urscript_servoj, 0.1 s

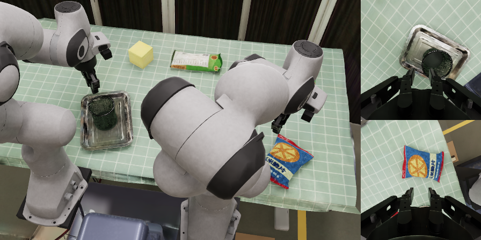R joints -22 -39 -15 -172 -12 134 41, 248 -412 196, 3 0 -100, -93 36 -3, 33. L joints 4 -31 -12 -172 -10 141 2, 301 218 167, 0 -1 -100, -71 -70 1, 32. Camera -462 -258 1155, 56 13 -82, 21 -98 0
servoj([-0.3762, -0.6863, -0.2630, -3.0028, -0.2131, 2.3466, 0.7137]) # right
rq_move(157) # right
servoj([0.0679, -0.5417, -0.2148, -2.9993, -0.1817, 2.4587, 0.0303]) # left
rq_move(158) # left

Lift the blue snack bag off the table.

servoj([-0.4601, -0.3724, -0.3530, -3.0173, -0.2631, 2.6516, 0.6977]) # right
rq_move(156) # right
servoj([0.0740, -0.4811, -0.2238, -2.9995, -0.2019, 2.5030, -0.0176]) # left
